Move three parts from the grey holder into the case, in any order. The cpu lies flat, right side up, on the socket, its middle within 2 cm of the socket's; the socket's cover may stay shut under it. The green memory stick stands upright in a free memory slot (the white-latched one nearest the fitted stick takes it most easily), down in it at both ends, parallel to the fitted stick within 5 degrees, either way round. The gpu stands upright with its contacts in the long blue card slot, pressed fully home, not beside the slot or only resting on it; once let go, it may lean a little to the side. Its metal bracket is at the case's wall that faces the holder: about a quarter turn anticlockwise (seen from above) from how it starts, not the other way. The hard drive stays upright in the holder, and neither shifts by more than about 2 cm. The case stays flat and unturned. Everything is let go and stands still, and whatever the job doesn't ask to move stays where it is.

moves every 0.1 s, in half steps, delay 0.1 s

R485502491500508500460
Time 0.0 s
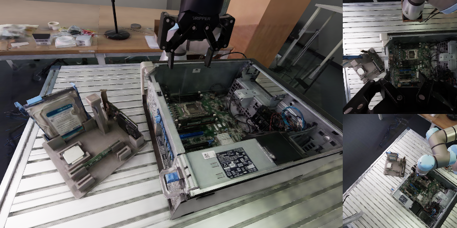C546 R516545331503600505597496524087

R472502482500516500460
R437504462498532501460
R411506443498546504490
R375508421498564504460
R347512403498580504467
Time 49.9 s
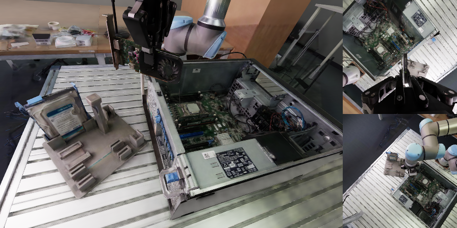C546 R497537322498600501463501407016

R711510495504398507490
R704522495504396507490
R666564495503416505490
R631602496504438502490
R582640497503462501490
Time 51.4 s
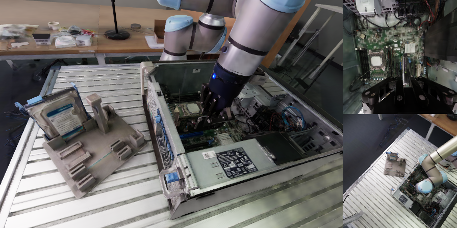C546 R533579319494600501526503403016

R484522498
R492514498
R496508500
R498506501
R498504501
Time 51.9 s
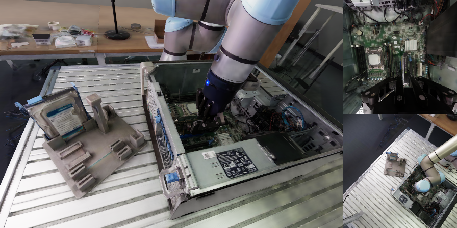C546 R531583319494600501526503403016

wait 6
R497500499
R496502498
R493502497
R493504497497500499490
R493504497
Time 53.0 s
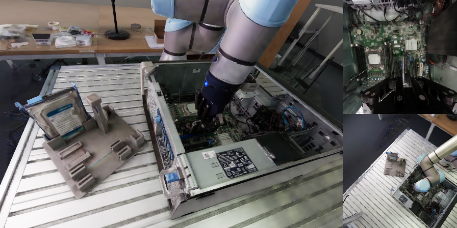C546 R530583319494600501526503403016

R493504497
R496504498
R497504499
R499506498
R500508500
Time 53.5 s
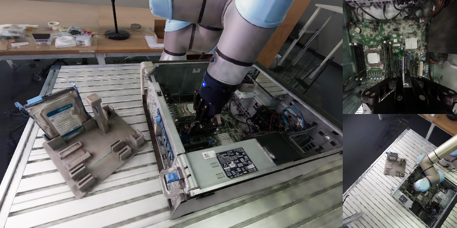C546 R529584318494600500526502403016

R500508500
R500508500
R500506500501500497490
R499506498
R500504500
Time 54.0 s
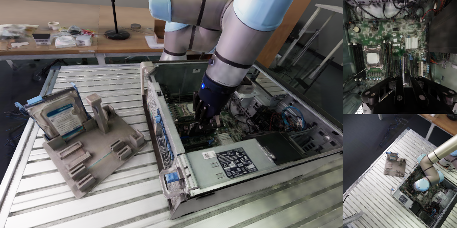C546 R529585318494600500526502403016

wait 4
R500502500
R500504500501500497490
R500504500
R497506499
R497506499
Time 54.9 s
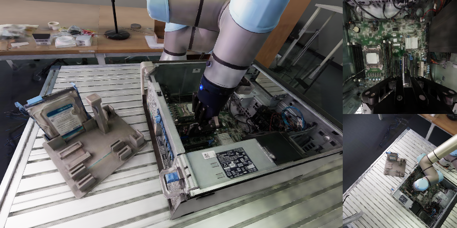C546 R529586318496600501526502403016

R497504499
hold
hold
hold
hold
R500502500
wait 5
R500502500500500500524
R500502500500500500524
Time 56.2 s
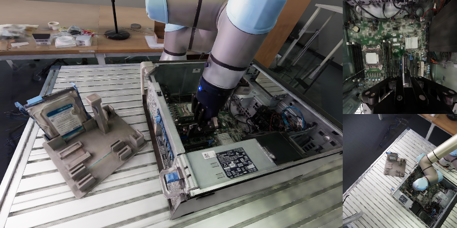C546 R529586318496600501526502403016

R500502500500500500524
R500502500500500500524
R500500500498500501517
hold
hold
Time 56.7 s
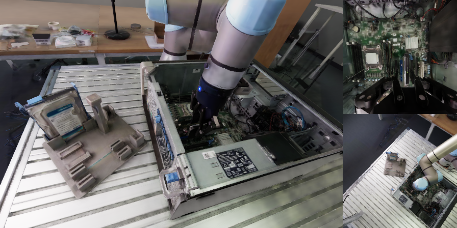C546 R529587318496600501526502403039

hold
hold
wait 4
R500484500
R500468500
R500444500502500499540
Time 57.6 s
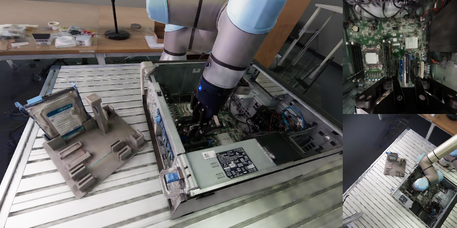C546 R529586318496600500526501403039

R500426500502500499540
R500398500500500500540
R500376500500500500540
R500362500500500500533
R500354500500500500518
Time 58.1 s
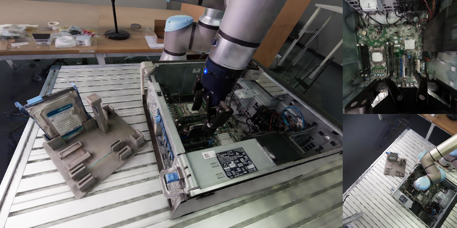C546 R529574318496600500526501403075

R500366500500500500507
R500380500500500500508
R500406500
R500428500
R500454500
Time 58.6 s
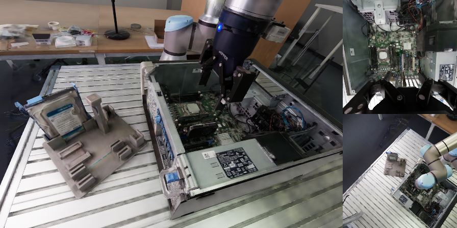C546 R529555318496600500526501403087

R500472500
R500484500
R500492500
hold
hold
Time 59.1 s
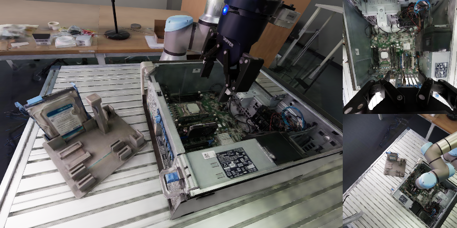C546 R529550318496600500526501403087

hold
hold
hold
hold
hold
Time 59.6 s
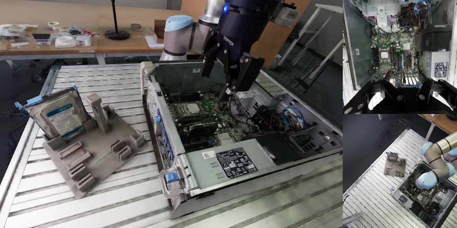C546 R529550318496600500526501403087

hold
hold
hold
hold
hold
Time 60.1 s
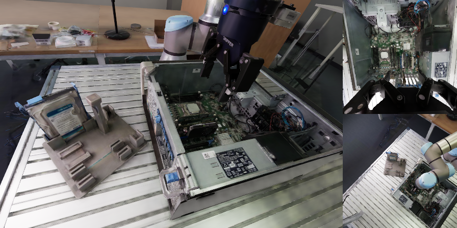C546 R529550318496600500526501403087

hold
hold
hold
hold
hold
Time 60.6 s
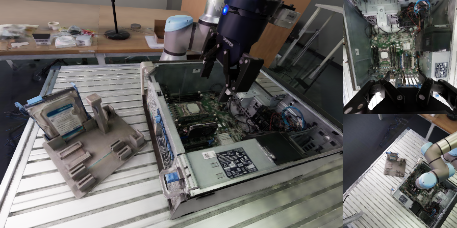C546 R529550318496600500526501403087

done
